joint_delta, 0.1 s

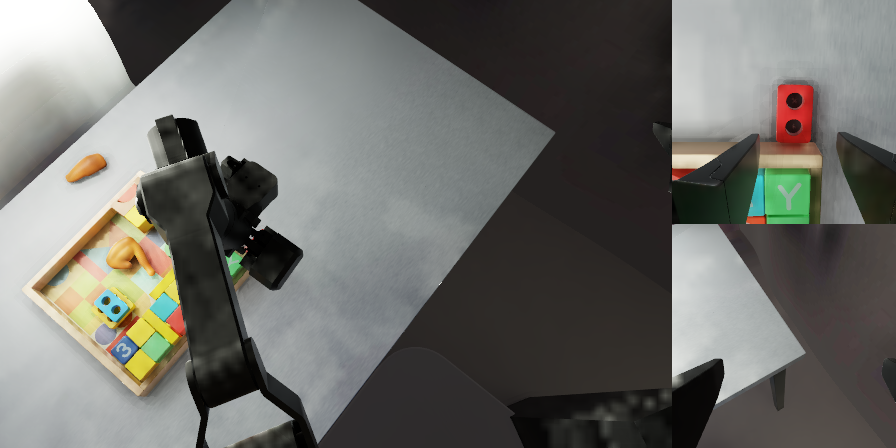R joints 0 71 75 -44 1 0, 356 -253 285, 76 -2 -65, -1 -100 2, 86. L joints 1 132 115 -67 10 57, 473 230 58, 10 -18 -98, -83 -55 1, 43. Camera 222 191 733, 32 -12 -94, -34 -94 0

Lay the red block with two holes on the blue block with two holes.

L500500500500500500499
